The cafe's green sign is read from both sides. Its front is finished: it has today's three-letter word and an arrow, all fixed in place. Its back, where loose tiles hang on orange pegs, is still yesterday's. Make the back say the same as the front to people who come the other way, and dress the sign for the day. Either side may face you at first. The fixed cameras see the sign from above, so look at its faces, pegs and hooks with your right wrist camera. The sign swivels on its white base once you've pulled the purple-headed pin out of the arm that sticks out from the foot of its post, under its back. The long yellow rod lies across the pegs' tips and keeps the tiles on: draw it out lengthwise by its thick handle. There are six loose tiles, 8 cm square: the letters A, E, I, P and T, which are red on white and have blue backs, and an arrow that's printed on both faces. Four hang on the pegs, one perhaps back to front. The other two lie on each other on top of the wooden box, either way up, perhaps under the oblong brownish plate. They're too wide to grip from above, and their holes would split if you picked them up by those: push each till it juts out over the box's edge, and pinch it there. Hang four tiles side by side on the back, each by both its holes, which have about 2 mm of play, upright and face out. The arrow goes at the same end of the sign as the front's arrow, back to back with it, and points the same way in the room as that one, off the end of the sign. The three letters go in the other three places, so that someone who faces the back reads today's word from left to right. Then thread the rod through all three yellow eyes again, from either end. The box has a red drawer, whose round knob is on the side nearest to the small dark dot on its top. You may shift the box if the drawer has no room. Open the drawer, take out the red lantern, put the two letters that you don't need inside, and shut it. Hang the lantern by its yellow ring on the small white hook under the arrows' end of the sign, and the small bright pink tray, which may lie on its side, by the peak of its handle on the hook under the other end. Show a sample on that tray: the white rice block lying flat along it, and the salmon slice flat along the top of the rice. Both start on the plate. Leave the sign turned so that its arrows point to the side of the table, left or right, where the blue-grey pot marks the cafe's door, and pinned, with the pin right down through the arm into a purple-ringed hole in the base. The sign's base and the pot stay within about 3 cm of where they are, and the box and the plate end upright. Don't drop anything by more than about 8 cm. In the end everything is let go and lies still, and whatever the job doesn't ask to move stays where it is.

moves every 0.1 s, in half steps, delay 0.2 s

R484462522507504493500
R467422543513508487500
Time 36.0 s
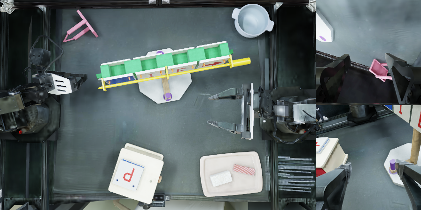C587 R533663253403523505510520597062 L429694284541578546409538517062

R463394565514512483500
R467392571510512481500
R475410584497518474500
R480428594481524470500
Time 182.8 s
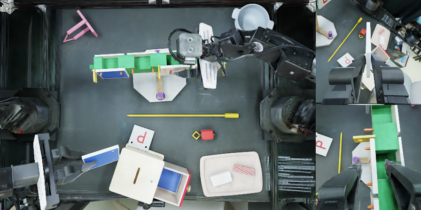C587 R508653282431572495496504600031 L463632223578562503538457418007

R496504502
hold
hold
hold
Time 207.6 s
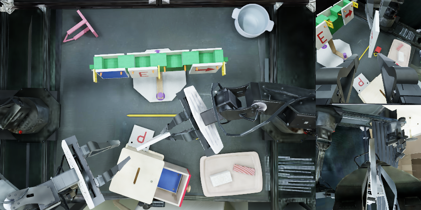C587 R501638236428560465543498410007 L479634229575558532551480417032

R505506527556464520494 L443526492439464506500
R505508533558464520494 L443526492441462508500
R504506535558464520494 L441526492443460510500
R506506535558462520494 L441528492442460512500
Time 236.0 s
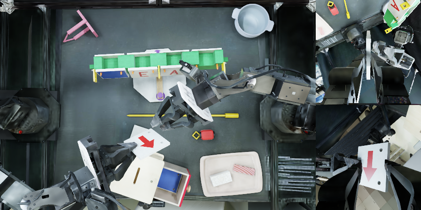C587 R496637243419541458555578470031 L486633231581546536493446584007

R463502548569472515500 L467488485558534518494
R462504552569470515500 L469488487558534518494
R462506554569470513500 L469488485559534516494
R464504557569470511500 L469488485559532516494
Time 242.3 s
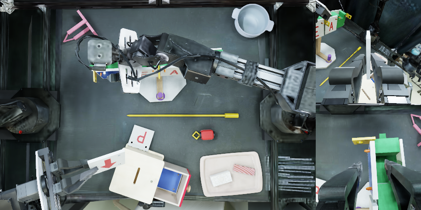C587 R463654279431572495496503600031 L465629221592530527538456418007

hold
R502498502500500500469
R502498502502500500469
R502498502500500500483
R502496502500500500494
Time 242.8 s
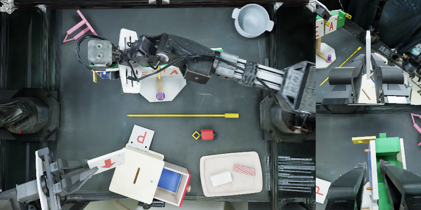C587 R463654279431572495496503600012 L465629221592530527538456418007

R500496500500500500494
R500496500500500500494
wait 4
R501496494
R501494488
R500494480
R503494472
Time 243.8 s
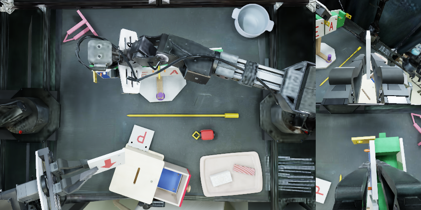C587 R463654279431573495496503600007 L465629221592530527538456418007

R504492460
R505492452
R512490443
R520488442
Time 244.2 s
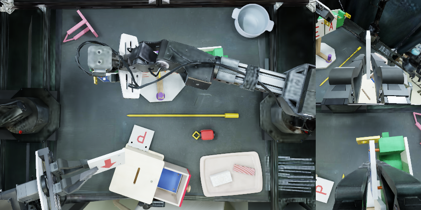C587 R463654275432573496497503600007 L465629221592530527538456418007

R566476461492500497494
R611468479486502495494
R637466496484504494494
R644472507488504495494
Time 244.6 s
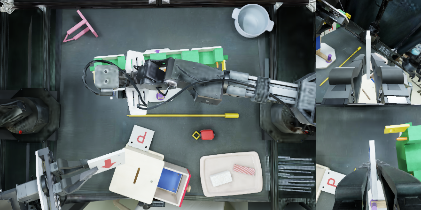C587 R470653265434575492495506600007 L465629221592530527538456418007

R647482513494502497494
R645486513500498500494
R645490515506498505494
R645494515508500505494
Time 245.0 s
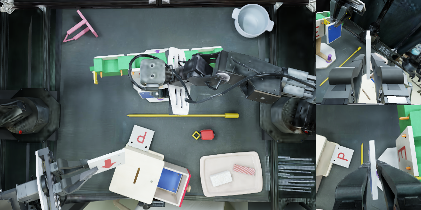C587 R492648265436576489496512599007 L465629221592530527538456418007

R637498516511502507494
R629506517515504510494
R584526525510504505494
R539544532
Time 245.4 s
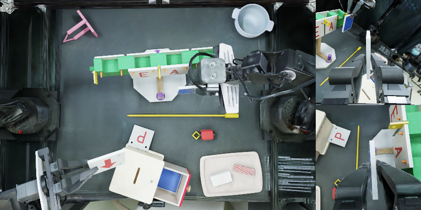C587 R521644267432573493494504600007 L465629221592530527538456418007

R508558537
R500560538
R497546528
R496530516
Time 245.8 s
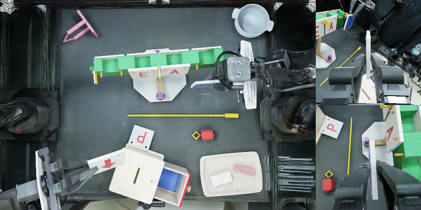C587 R529648271430571496494499600007 L465629221592530527538456418007

R497520510
R497518508
R497518508
R497520508
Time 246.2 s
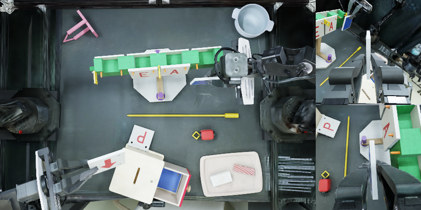C587 R529651273430571497495499600007 L465629221592530527538456418007

R497520508
R497520508
R497518508
R497518508
R499514506
R500512504
R498512504
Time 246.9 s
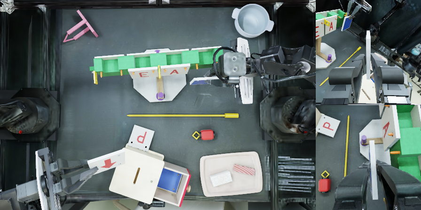C587 R529652273430571496495500600007 L465629221592530527538456418007

R498512504
R497510506
R500510504
R500510504
R500510504
R500510504
R498508504
R498508504
R500504504
R500504504
R500504502
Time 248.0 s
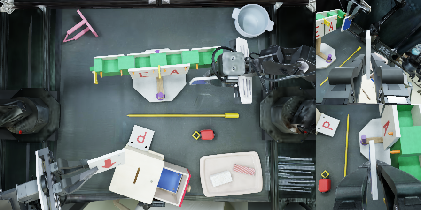C587 R529653273430572496495501600007 L465629221592530527538457418007

R500504502
R500504502
R499506510502498500494
R500510516504496500494
R500510516
R501506514
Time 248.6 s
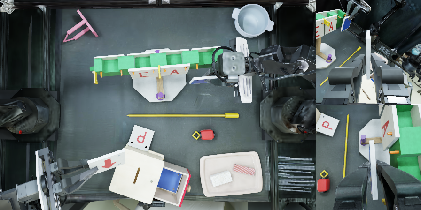C587 R529653274430571496494499600007 L465629221592530527538457418007

R499502514
R501502514
R500500516
R500496516
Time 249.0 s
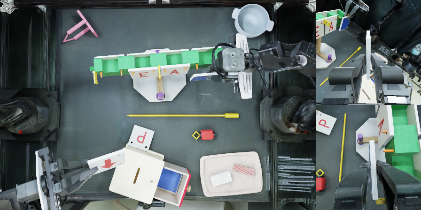C587 R529654277430572496493499600007 L465629221592530527538457418007

R499494514
R495492508
R497492508
R497492508
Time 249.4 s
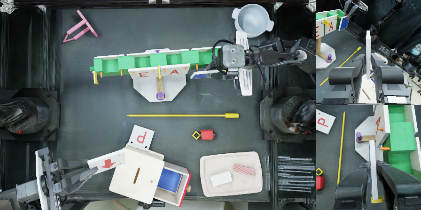C587 R530655278431572495493500600007 L465629221592530527538457418007

R495492508
R497492506
R497492506
R497492506
R497492506
R497492506
R495490506
R497494506
R498496504
hold
R498496500
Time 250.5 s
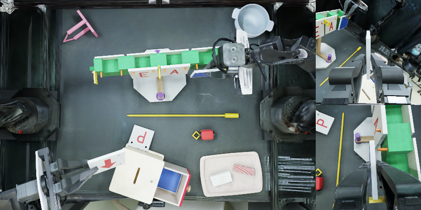C587 R529654279430572496494499600007 L465629221592530527538457418007

hold
hold
hold
hold
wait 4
